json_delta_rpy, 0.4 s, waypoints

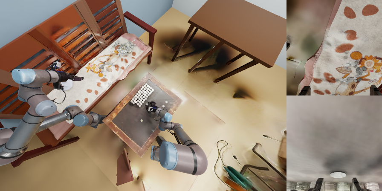R 397 -86 22, 26 76 -60, -95 33 0, 45. L 370 539 352, 48 1 -87, -1 100 1, 88. Camera 250 -94 989, 23 9 -97, 34 -94 0

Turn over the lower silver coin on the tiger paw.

{"right": {"position": {"x": -0.2, "y": -0.1, "z": -7.9}, "rotation": {"roll": 1.4, "pitch": -0.4, "yaw": 0.0}, "grip": 0.52}}
